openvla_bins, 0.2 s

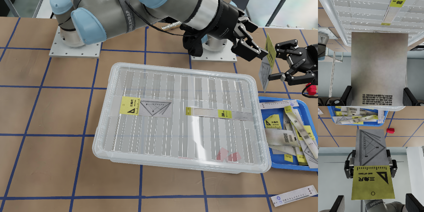R 255 -162 519, 88 22 43, -3 -87 49, 87. L 315 -115 604, -96 16 23, 3 87 -49, 73. Camera 830, 6 -49 -87

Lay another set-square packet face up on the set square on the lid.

135 132 134 128 128 128 254 128 128 128 128 128 128 181
